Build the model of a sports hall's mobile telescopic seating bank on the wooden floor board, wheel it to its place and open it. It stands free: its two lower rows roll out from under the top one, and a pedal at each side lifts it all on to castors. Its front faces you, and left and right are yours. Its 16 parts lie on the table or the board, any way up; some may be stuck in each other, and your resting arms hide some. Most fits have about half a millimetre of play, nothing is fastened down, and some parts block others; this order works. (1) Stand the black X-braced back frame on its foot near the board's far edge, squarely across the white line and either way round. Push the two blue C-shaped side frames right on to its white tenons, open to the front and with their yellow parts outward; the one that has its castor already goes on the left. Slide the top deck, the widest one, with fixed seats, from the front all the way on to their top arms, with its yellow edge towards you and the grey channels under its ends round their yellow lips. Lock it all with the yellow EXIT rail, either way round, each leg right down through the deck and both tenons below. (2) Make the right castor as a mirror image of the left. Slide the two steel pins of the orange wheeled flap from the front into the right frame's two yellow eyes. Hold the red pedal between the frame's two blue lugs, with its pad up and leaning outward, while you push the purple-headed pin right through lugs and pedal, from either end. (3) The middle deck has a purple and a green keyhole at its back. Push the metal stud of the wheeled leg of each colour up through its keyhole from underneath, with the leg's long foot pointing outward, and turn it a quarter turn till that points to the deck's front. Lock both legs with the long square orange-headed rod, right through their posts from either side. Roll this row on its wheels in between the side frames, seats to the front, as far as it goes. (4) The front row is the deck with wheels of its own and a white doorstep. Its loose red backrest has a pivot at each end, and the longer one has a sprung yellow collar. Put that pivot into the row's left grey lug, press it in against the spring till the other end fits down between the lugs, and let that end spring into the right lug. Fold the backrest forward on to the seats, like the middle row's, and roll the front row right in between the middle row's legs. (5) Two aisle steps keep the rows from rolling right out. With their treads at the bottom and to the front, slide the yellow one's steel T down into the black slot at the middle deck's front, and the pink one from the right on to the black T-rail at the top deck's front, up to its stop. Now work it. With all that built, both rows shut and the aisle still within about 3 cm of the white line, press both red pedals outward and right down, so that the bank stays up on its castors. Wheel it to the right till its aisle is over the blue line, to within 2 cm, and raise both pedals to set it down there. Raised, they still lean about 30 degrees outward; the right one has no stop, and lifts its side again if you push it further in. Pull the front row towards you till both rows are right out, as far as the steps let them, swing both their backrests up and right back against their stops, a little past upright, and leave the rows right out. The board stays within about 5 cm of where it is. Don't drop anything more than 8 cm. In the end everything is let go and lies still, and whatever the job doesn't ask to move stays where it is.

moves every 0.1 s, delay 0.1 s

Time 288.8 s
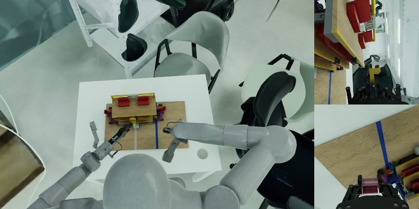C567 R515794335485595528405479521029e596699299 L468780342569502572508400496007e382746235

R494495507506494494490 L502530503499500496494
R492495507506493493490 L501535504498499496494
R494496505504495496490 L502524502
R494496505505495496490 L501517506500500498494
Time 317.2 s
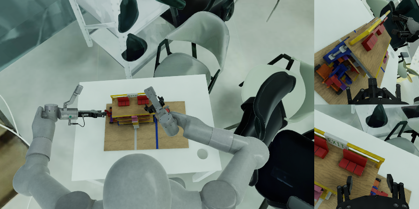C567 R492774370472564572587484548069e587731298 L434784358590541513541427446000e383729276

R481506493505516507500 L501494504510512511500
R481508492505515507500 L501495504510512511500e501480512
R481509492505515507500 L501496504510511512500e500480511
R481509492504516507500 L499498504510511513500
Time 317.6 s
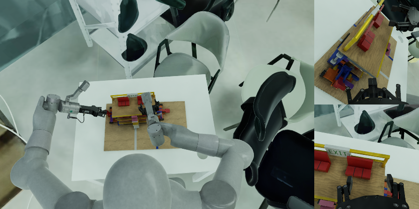C567 R486776368487553584597491521069e572745295 L434782359582557504542445428000e384723281

R481508492504516507500e441570446 L499498504510512512500
R487513490500509505500 L501498505510512512500
R493521486494503504500 L502498505510512512500
R499505497e492510485 L501498505510512512500
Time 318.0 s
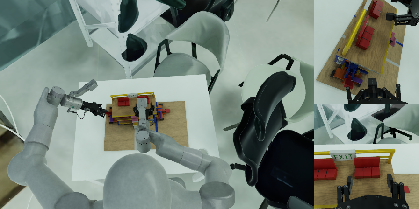C567 R482777367496549587600496507069e559760284 L433783360570571500537463415000e384717284

Re490511484 L501498505510512512500e501480507
R498505497 L501498505510512512500e500479506
R499503498 L499499504510512512500
L501499505510512512500
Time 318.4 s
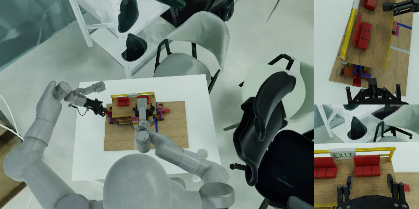C567 R482777367496550587600496507069e557762280 L433783362558581500529479406000e385711286

Re490509485 L501499505510512512500
Re488511482 L502499505510512512500
R498505496 L502500505510512512500e501483503
R499502498 L502514506507508508500e506492507
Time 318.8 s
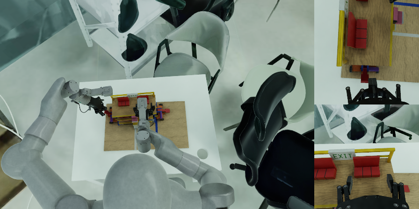C567 R482777367496549587600496507069e555765276 L432783364543590503515497401000e385708287

L501528507504505505500
Re490507487 L499532506502503503500
Re488508485 L492517491501496500500
R498504497 L483503477501490498500
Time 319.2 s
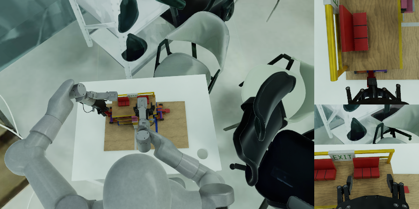C567 R482777367496549587600496507069e553766274 L432792366537593507509504400000e386707288

R499502499 L478491471501488497500
L480485472502489497500
Re493504491 L482483475502490497500
Re492505489 L487488482501493498500
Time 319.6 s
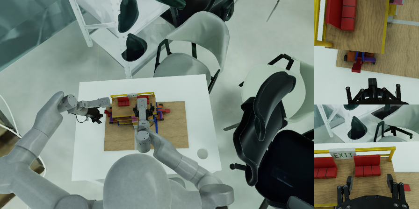C567 R482777367496549587600496507069e552767272 L425789355538591514524505403000e376706275

R499503497 L489490486501494498500
R500502499 L490490487501494498500
L490490488501495498500
L493492490501496499500
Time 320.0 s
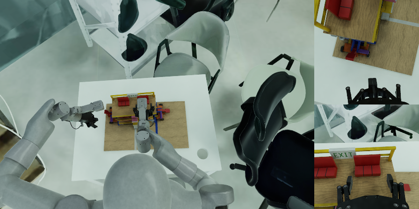C567 R481777366495550587600496507069e550768269 L420785348540590519533505406000e370704264

Re494503493 L493493492501496499500
Re493503492 L495494494501497499500
R499502498 L495495495501497499500
L496496495
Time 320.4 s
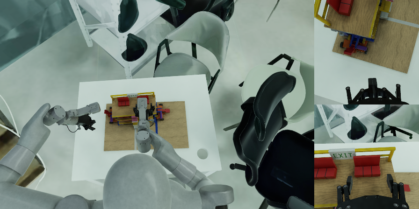C567 R482777367496550587600496507069e548768267 L419783345540589522537506407000e368703259

L495496495500498500500
L496496495500497500500
L497496497
L498498499
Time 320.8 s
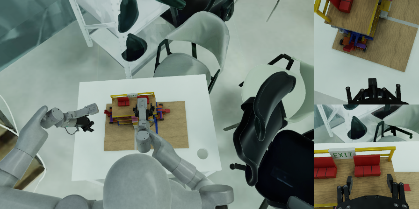C567 R482778367496550587600496507069e548769267 L417781343539589523540506409000e367703256

Re497501496
Re497501496
hold
hold
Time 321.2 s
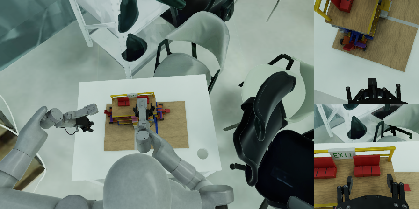C567 R482777367496550587600496507069e547769266 L417781343539589523540506409000e367703255

hold
R499504505
R498507509
R499507510
R499504509
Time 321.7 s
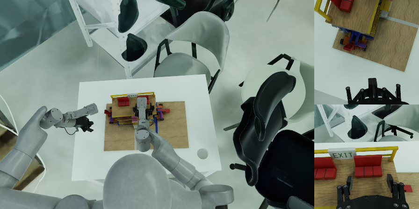C567 R481780369495550586600497507069e547769267 L417781343539589523540506409000e367703255

R499503507
R500502507
R500503507
R500503508
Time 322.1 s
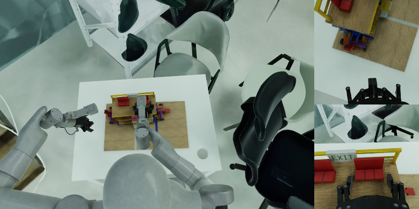C567 R480781371495550586600497507069e547768269 L417781343539589523540506409000e367703255

R500503506
R501501504501500500460
R501500502501500500460
R501500501500500500460
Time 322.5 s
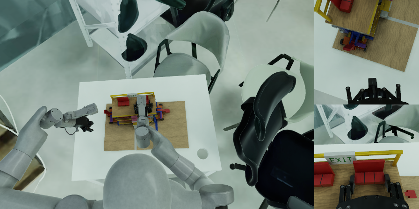C567 R480782373495550587600497507059e547768270 L417781343539589523540506409000e367703255

R501500501500500500460
R501500501500501500460
hold
hold
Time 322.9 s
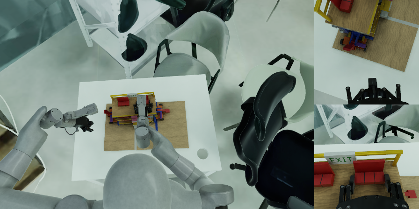C567 R480782373495550587600497507059e547768270 L417781343539589523540506409000e368703257

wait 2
L508505512500505501500
L515511523499510502500
L521514528498512503500
L513510519499507502500
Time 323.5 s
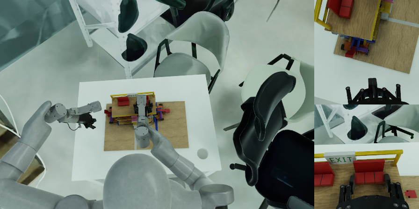C567 R480782373496550587600497507059e546768270 L421784350539590518530506405000e371704265

L513510519499508502500
L514513523498510503500
L518513524499510503500
L514510520499508502500
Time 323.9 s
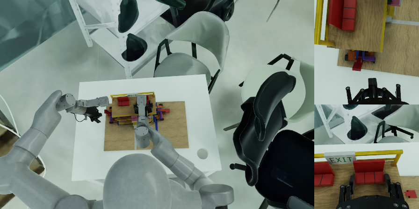C567 R480782373496550587600497507059e546768270 L427788359538592512518505402000e378706278

L510511513499506501500
L508512509499504501500
L506511506499503501500
L506509505
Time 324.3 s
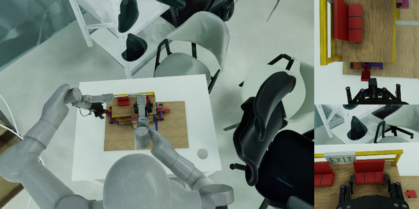C567 R480782373496550587600497507059e546768270 L430791364538592509512505401000e383708285

L505508504499502501500
L504507504
L505507504500502501500
L504507503500503501500
